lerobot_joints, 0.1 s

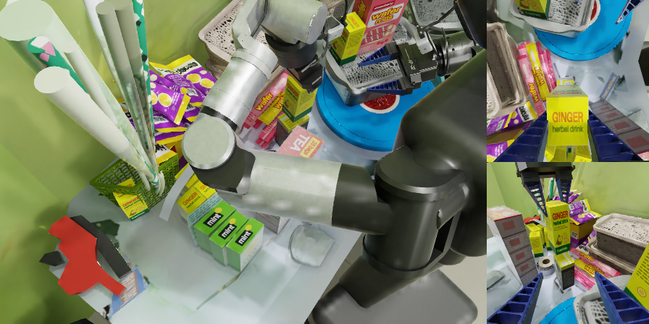R joints 16 -74 22 -129 14 -18 -36, 288 -117 201, 51 84 -19, 85 -52 0, 73. L joints -74 51 -45 -108 89 88 112, 351 36 240, 0 -37 -93, -100 7 -3, 46. Camera -19 517 1014, 35 -29 -89, -64 -77 0
{"right_j1.pos": 15.5, "right_j2.pos": -73.5, "right_j3.pos": 21.9, "right_j4.pos": -129.4, "right_j5.pos": 13.5, "right_j6.pos": -18.5, "right_j7.pos": -35.6, "right_grip.pos": 70, "left_j1.pos": -74.4, "left_j2.pos": 50.9, "left_j3.pos": -45.3, "left_j4.pos": -108.3, "left_j5.pos": 89.4, "left_j6.pos": 88.1, "left_j7.pos": 111.8, "left_grip.pos": 44}

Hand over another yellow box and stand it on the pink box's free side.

{"right_j1.pos": 0.6, "right_j2.pos": -73.3, "right_j3.pos": 33.5, "right_j4.pos": -129.4, "right_j5.pos": 15.8, "right_j6.pos": -12.7, "right_j7.pos": -31.1, "right_grip.pos": 70, "left_j1.pos": -81.1, "left_j2.pos": 41.8, "left_j3.pos": -47.2, "left_j4.pos": -99.7, "left_j5.pos": 93.0, "left_j6.pos": 92.2, "left_j7.pos": 123.6, "left_grip.pos": 34}
